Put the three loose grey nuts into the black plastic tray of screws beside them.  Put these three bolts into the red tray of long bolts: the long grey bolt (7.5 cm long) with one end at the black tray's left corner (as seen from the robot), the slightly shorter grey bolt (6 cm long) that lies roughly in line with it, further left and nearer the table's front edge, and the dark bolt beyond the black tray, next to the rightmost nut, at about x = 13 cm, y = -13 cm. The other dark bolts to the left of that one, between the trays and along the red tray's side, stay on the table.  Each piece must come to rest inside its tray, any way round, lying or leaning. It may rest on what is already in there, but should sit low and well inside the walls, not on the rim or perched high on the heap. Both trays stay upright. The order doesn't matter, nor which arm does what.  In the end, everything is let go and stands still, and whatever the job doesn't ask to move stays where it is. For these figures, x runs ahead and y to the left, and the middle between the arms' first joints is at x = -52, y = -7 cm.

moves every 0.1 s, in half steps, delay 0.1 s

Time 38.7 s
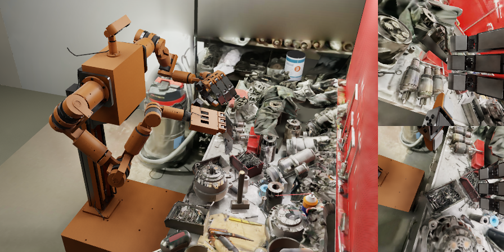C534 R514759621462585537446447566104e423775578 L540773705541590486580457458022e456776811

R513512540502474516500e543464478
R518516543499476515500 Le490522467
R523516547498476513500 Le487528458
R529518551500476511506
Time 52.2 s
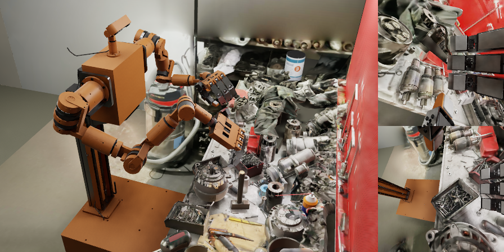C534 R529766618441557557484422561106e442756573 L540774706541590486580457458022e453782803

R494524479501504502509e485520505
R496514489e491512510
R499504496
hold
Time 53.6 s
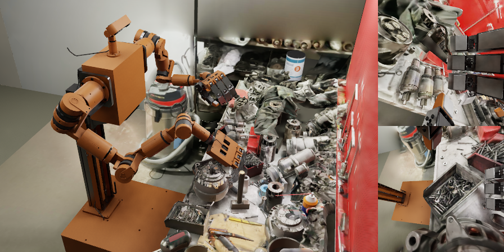C534 R529784613445555563488420559114e433767573 L540774706541590486580457458022e453782803

R500514500
R499504498
hold
hold
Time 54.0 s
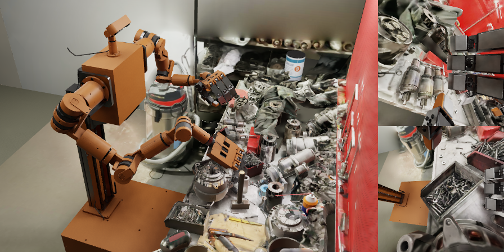C534 R530785614446555564487420558114e432768574 L540774706541590486580457458022e453782803

R494498506502504506500
R488494513503508509500
R490496519504502501500
R493500526507496491500
R485506512506484487500
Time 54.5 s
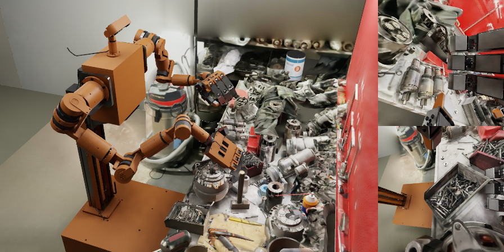C534 R528785616447552566490418556114e431769574 L540774706541590486580457458022e453782803

R477510496503472484500
R479510489505468485500
R482508485507466489500
R486506486505466490500
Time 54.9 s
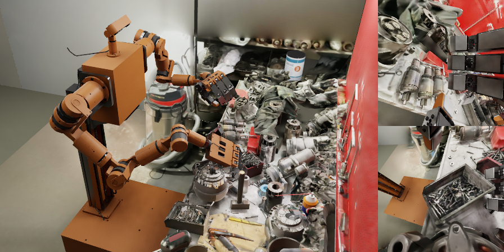C534 R524787616439557555469419550114e425774569 L540774706541590486580457458022e453782803

R486508490503466490500
R484512502500470487500
R481516513496472484500
R476516522499476485500
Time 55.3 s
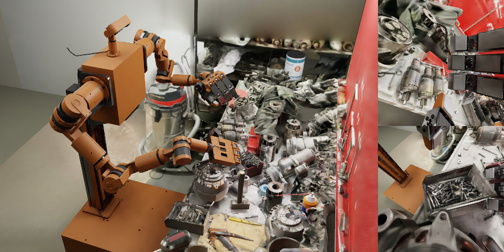C534 R520789615433564538450423540114e423775564 L540774706541590486580457458022e453782803

R472512529503480486500
R470510534505482490500
R471508536506486494500e478514499
R473508542507494491500
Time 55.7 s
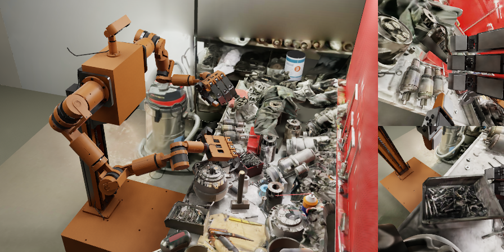C534 R515792621434569529438428531114e417778565 L540774706541590486580457458022e453782803

R473510548509502488500
R484510555512514491500
R495506562515524495500
R502500565513530500500
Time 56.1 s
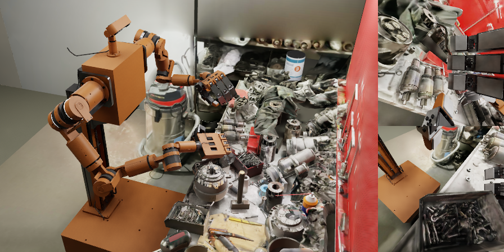C534 R511793632441571539435430529114e408784571 L540774706541590486580457458022e453782803

R508496567508534505500
R506494562499524509500
R498494558491512512500
R494488543488500519500e551476522
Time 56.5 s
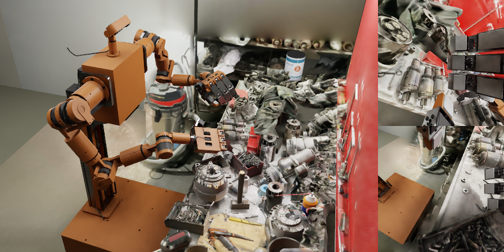C534 R512792646447567552444426538114e403785588 L540774706541590486580457458022e453782803

R493482528488490526500e583466487
R499490509490492514500
R501496502
hold
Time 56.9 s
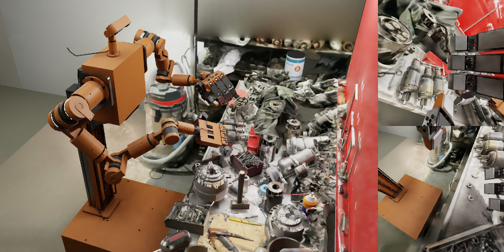C534 R511789651438563546452422541114e413781590 L540774706541590486580457458022e453782803

hold
hold
R487494494497490510500
R475488490494480519500
R466490483495482515500
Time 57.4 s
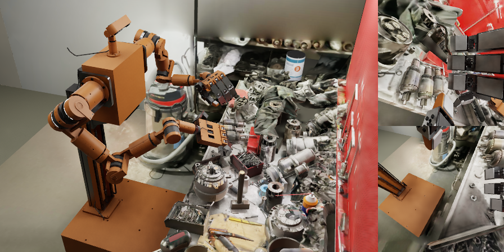C534 R509788650432561542454421540114e416780589 L540774706541590486580457458022e453782803

R459494476498486505500e509500448
R453498481501492502500e490512448
R450502484
R457502494
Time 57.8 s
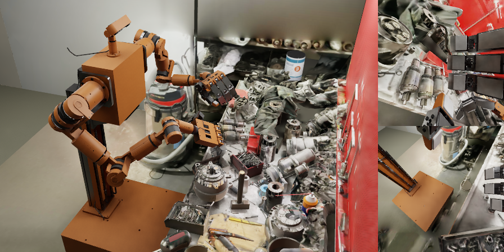C534 R500787647426558535454419537114e418779581 L540774706541590486580457458022e453782803

R464502500
R482486502
R496468501e523488487
R517462494494498496500e540478481
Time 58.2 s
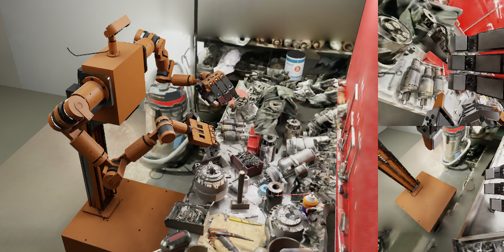C534 R493786646426557535455419537114e415781580 L540774706541590486580457458022e453782803

R531460493493494492500
R551460488491494488490
R565460485488492485490
R568462477487492488495
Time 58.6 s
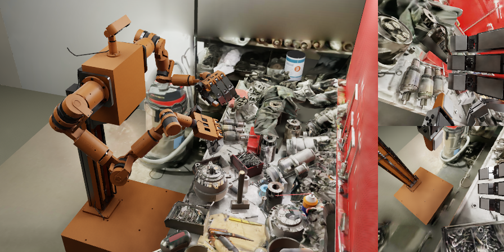C534 R501778644428564528448425541104e425774577 L540774706541590486580457458022e453782803

R569464473490494489494e552452475
R562470460492494490500e542458470
R558474449493496492500
R553480434495500498495
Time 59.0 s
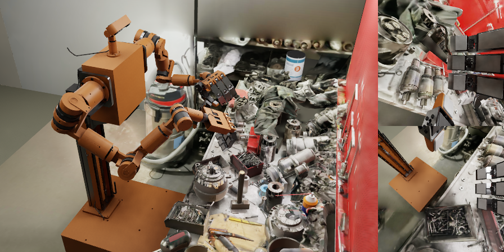C534 R515771637433571519440432543098e435765573 L540774706541590486580457458022e453782803

R548486423499500503495
R545490413499502504500
R541492408500504506500e518472479
R533498420502502506509e513478489
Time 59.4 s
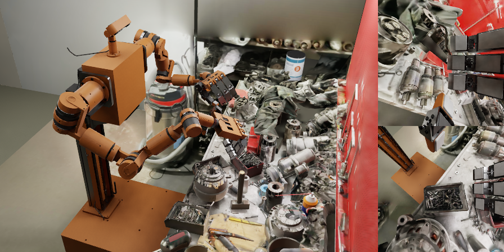C534 R525769620431571517442432545092e440758566 L540774706541590486580457458022e453782803

R527500435503502503509
R517506453501502502516
R509510467501502502516
R505508483
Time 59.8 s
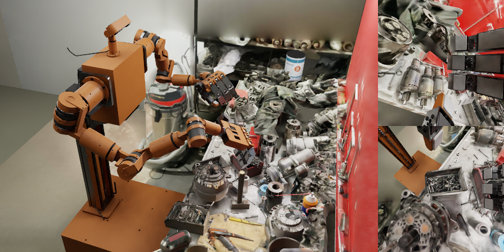C534 R530770607429568519444430545113e441755563 L540774706541590486580457458022e453782803

Re500502511
Re500502511
hold
hold
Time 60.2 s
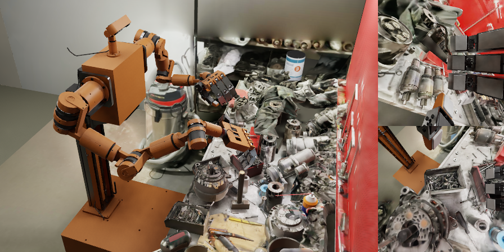C534 R531770605430569519444430545114e441755564 L540774706541590486580457458022e453782803

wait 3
R482508498497492499500
R466518500496486499500
R460536500496484499500
R457550499494482500500
